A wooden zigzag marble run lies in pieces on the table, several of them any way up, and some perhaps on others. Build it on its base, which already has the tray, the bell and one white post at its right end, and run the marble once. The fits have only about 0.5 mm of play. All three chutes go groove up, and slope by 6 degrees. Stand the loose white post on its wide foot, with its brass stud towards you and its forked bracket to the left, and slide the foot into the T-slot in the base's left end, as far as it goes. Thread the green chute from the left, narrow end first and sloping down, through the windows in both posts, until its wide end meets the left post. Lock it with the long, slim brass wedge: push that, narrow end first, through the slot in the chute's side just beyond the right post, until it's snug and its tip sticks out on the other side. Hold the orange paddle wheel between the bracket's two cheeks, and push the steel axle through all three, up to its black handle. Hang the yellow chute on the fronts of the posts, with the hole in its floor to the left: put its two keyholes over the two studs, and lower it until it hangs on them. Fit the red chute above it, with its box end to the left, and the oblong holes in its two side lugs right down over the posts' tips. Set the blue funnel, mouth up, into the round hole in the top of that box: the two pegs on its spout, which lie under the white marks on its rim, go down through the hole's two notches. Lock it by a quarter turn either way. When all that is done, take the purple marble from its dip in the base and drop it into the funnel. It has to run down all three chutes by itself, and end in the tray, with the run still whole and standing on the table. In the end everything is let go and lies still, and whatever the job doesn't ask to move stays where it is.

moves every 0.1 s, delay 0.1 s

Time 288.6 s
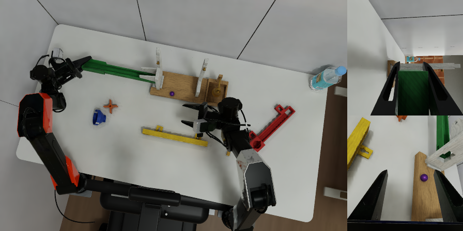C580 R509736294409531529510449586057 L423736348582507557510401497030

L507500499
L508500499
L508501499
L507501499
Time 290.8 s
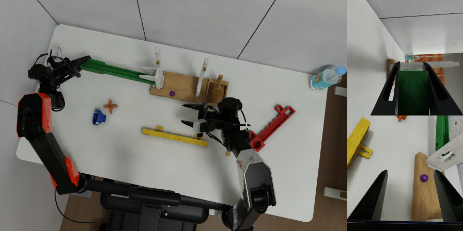C580 R509736294409531529510449586057 L422735348583506555510401496030

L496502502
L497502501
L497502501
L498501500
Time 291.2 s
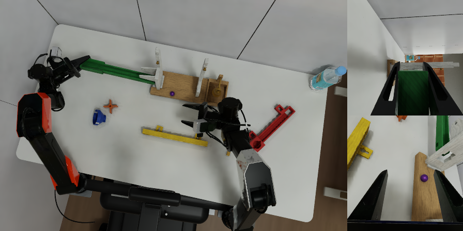C580 R509736294409531529510449586057 L422735348583506555510401496030

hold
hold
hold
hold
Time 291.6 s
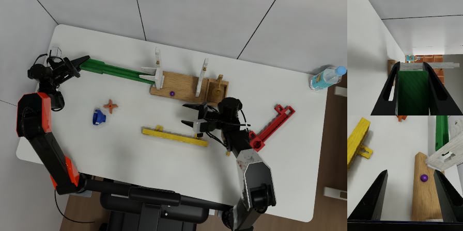C580 R509736294409531529510449586057 L421735349583507555510401497030

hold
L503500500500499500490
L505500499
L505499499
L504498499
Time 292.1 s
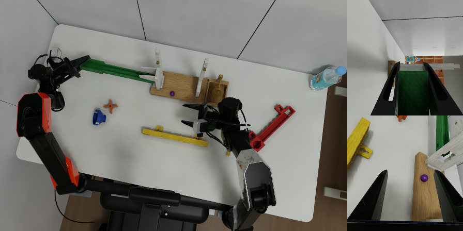C580 R509736294409531529510449586057 L422736349582507556510401498030

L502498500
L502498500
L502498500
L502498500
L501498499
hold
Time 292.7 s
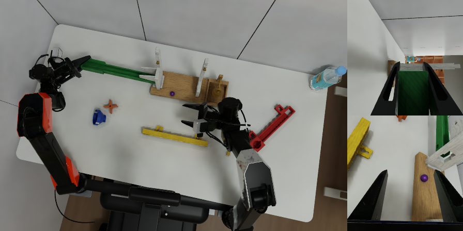C580 R509736294409531529510449586057 L422736349582507556510401497030

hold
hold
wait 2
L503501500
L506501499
